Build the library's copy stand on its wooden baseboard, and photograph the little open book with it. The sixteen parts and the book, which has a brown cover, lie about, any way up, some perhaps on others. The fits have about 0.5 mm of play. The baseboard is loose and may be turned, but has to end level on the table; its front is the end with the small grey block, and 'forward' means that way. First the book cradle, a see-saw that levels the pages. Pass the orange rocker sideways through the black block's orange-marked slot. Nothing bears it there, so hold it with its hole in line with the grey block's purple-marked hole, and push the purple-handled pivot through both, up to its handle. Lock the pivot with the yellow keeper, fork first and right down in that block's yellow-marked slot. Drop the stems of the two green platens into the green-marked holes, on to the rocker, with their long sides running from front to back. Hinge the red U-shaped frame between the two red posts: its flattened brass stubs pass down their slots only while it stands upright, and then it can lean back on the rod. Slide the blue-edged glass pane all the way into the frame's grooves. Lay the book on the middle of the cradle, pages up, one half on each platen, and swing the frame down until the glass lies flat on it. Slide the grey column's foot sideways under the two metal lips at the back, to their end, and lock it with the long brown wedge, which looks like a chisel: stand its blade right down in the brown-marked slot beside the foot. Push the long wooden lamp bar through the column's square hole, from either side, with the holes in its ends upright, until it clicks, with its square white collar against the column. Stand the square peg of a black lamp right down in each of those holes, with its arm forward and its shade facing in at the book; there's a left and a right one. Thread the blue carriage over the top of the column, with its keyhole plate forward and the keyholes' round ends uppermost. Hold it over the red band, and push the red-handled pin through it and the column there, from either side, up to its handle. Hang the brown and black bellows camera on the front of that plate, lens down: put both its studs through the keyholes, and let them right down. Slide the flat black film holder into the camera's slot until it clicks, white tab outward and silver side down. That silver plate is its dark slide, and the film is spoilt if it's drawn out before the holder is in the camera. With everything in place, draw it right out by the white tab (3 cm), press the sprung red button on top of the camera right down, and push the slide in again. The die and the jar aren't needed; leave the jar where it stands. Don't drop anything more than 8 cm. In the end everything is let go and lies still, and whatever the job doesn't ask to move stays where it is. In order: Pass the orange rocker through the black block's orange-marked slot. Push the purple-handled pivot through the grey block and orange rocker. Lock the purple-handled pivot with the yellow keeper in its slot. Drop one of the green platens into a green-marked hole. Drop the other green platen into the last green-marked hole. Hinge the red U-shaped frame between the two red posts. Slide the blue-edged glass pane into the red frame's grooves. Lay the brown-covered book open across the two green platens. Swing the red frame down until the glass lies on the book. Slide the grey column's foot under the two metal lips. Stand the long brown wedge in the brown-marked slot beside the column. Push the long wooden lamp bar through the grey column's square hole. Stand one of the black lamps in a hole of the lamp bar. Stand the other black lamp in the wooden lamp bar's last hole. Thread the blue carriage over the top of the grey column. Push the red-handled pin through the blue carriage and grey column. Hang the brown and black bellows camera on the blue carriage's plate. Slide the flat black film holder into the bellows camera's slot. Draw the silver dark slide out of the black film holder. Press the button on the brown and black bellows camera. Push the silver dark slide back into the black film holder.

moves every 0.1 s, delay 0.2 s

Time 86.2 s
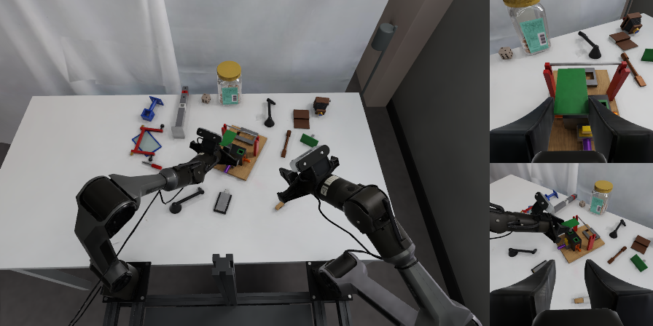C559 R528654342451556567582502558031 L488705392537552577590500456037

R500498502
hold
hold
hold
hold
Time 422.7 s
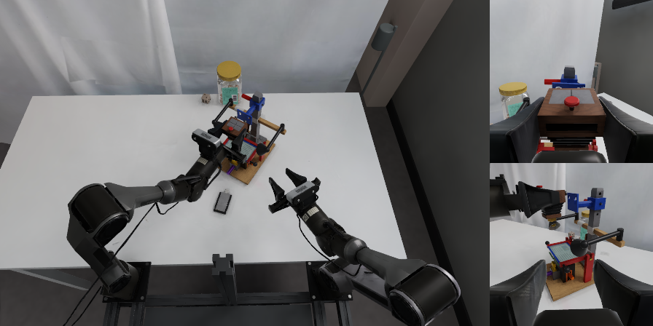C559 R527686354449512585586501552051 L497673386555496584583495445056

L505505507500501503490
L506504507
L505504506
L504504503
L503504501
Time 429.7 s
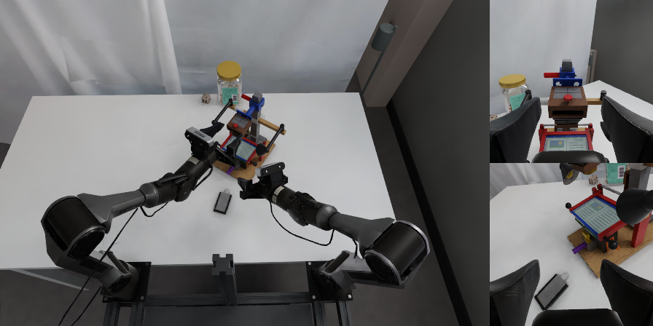C559 R505702359443552564582534546065 L493670380560509580580496440069

R476519495478505495500 L478473472491505508500
R484513496485504496500 L483481480494503506500
R486511496486505496500 L481483479494502506500
R486512496486507495500 L477482476494501506500
R488510497488506495500 L478483478495501505500
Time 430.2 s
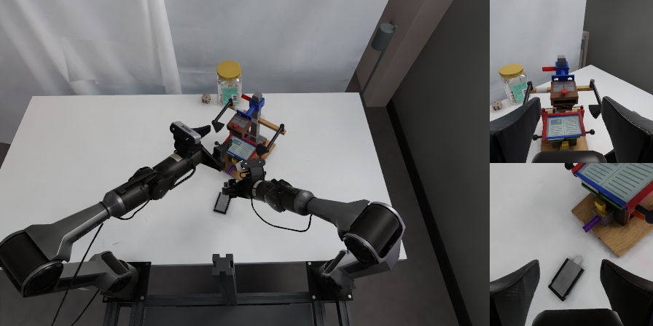C559 R495711358450571549586540531065 L487661370563526573576495436069

R490510496489506493500 L475484476495501505500
R490510495489506492500 L473486473495501506500
R490510495489507492500 L473486472495501506500
R491510494490508492500 L471488471495500506500
R492509494491508491500 L469490470495500507500
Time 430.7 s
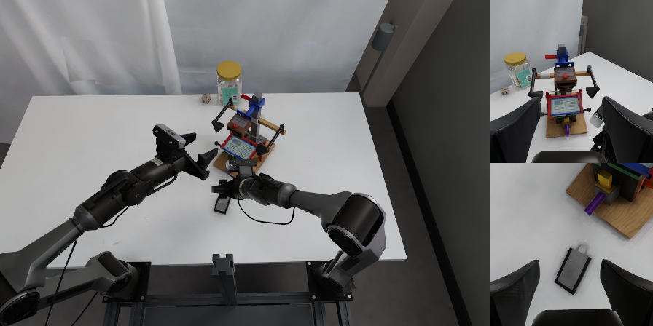C559 R490716356460583539592537515065 L477656359562537569575496434069

R493508494491508491500 L468491469495499507500
R495507494492509491500 L468493469495499507500
R496506494494508491500 L470495472496498506500
R497504495495508492500 L473496477496498505500
R498503497496506493500 L477495481497498504500
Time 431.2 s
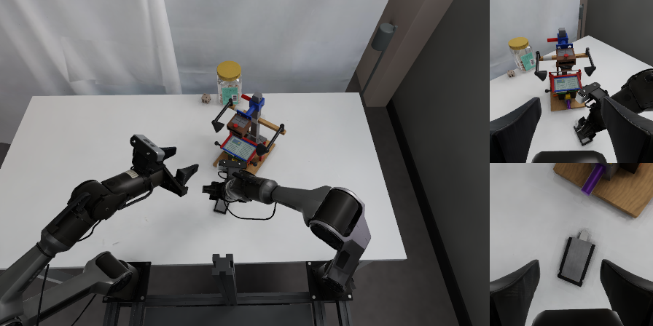C559 R487721353474591531596527500065 L466654346559548565575498434069

R499502498497505494500 L481495485498498504500
R500500499499503496500 L488495490
R499501497498506494500 L492495495
R498502495497508492500 L495495498
R498502494497509491500 L496494499
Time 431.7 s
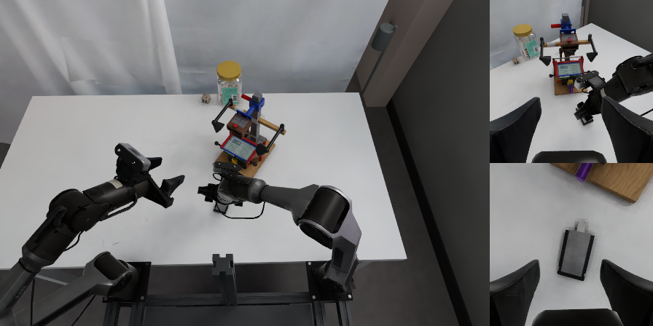C559 R486723351483595527598520491065 L459654340555554564576499435069

R501501496498507492500 L497494499
R501500496499508492500 L496494499
R500500496499509491500 L497495499
R500500494499510490500 L498497500
R501500495499508491500 L498499500
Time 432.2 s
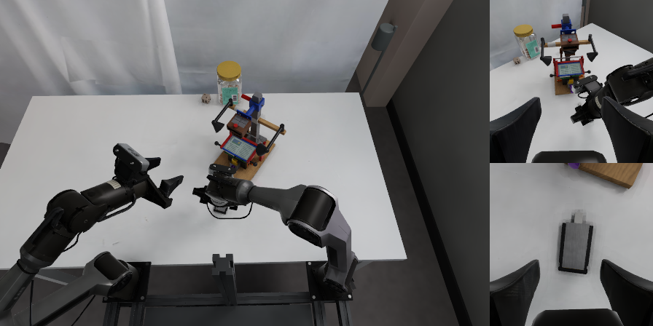C559 R485725348495597524597510480065 L459653340555553564576499435069

R503498498500505494500 L499500500
R503497501501503497500
R503497502
R502497502
R502497502
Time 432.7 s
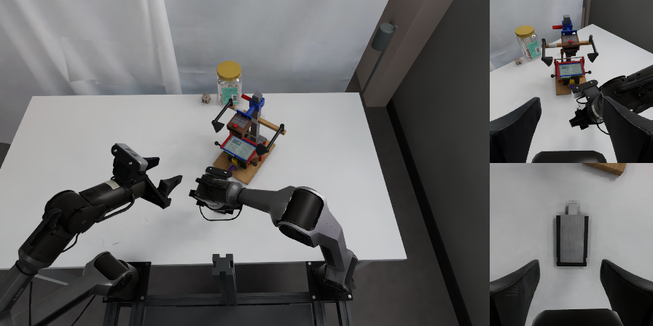C559 R484726346504597522596503472065 L458653339555553565577499436069

R502497502
R501498501
hold
hold
hold
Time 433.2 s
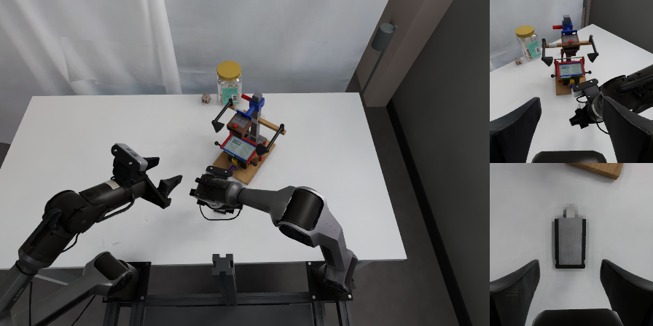C559 R485725347505597524596502472065 L458653339555553565577499436069

R501508502
R502515504501500499500
R501515504
R502518503
R502518503
R502518503
R502515503
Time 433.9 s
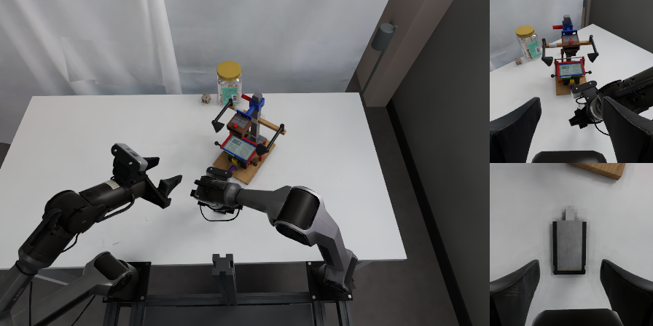C559 R485728348507597525596500472065 L458653339555553565577499436069

R502514503
R502513503
R503513503
R503514502
R503512502
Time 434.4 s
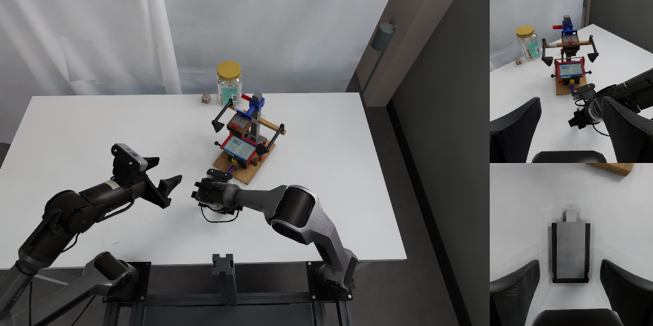C559 R485733349507597525596501472065 L458653339555553565577499436069

R503509501
R502507501
R502505501
R502505501
R502505501
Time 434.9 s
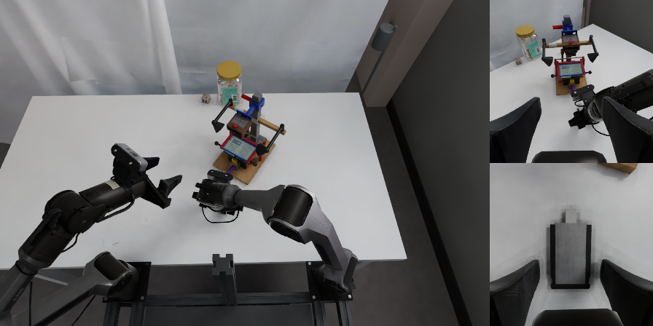C559 R486735349507597525596500472065 L458653339555553565577499436069

R502505500
R502504500
R502502500
hold
hold
hold
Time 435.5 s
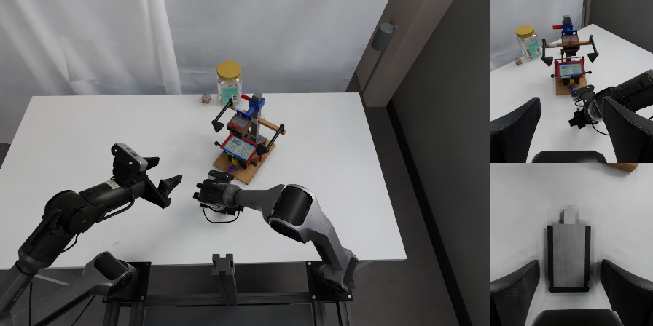C559 R486736349507597524596501472065 L458653339555553565577499436069

R500500500500500500460
R500500500500500500460
R500500500500500500460
R500500500500500500460
R500500500500500500460
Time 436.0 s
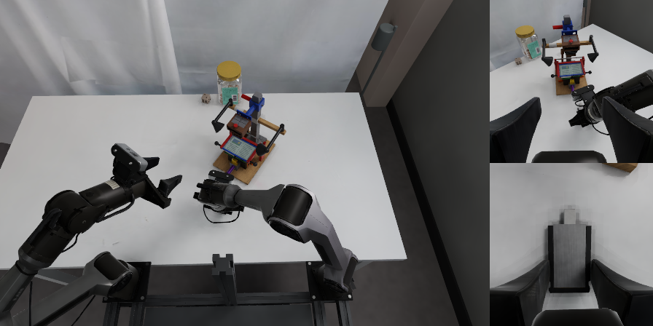C559 R486736349507597524596501472043 L458653339555553565577499436069

R500500500500500500460
hold
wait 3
R500492500 L500500500500500500475
R500484500 L500499500500500500475
R500472501 L500500500500500500487
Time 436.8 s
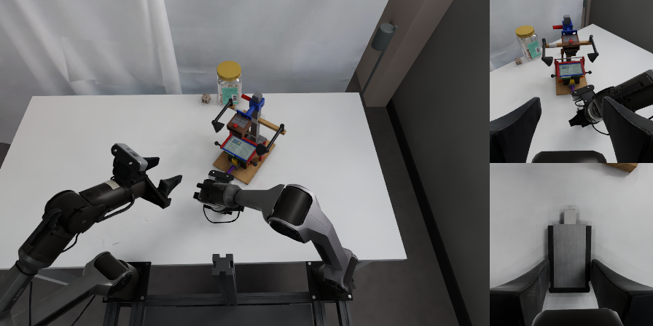C559 R486736349507597524596501472043 L458653339555553565577499436063

R499461501
R498453504501494505490
R498451505502487509490
R499453507503482511490
R500457507505480512490
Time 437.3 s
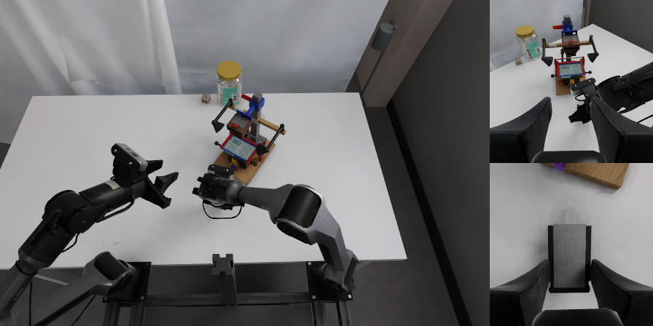C559 R486726350504597526597502475043 L458653339555553565577499436045

R500459507507479512490
R500458507508479512490
R500457507510479512490
R501457507512479511490
R500459505514479510490
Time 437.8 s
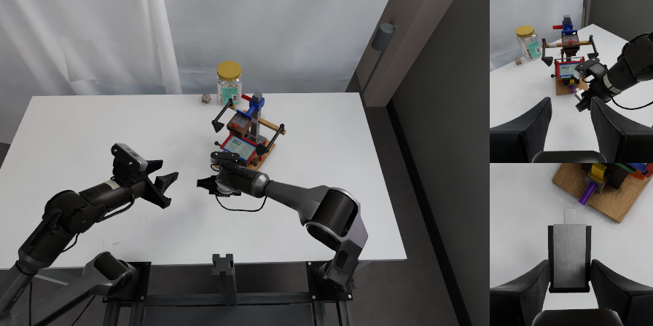C559 R488710354483594531599516503043 L458653339555553565577499436045

R499460503514480510490
R498463500515480509490
R497464499516480509490
R496465497517481508490
R495466497517481507490
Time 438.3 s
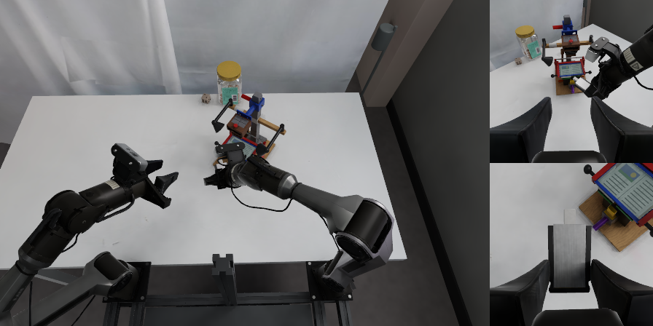C559 R489696356464585539591523534043 L458653339555553565577499436045

R494467496518482507490
R493467495519482506490
R492468493520482506490
R492469492520483506490
R492470492520484505490
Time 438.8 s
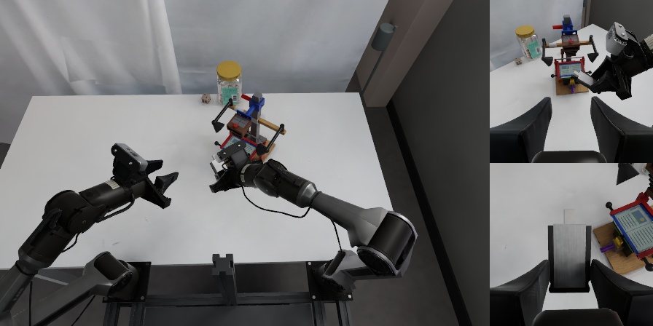C559 R487686354448573545577517562043 L458653339555553565577499436045

R492470491521484505490
R492470491522485504490
R492470490523485504490
R493471490523486504490
R494471490523487504490
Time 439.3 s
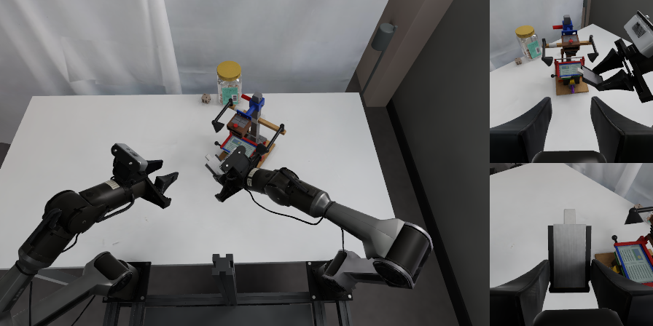C559 R486678351436559549560499580043 L458653339555553565577499436045

R494471490524489503490
R495472490524490503490
R497472491525491502490
R500472491526491501490
R502472492527492501490 L507501495497503498500
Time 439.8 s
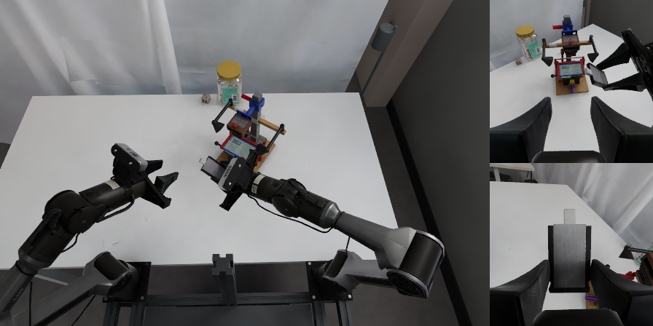C559 R484671347427544552546475585043 L458653339555553565577499436045

R503472492527494501490 L514502489493505496500
R504473493527496500490 L523500482488508494500
R506473494527497500490 L530497477484511493500
R509475496525500500490 L538494487483512493500
R510477497521501500490 L540493498484512495500
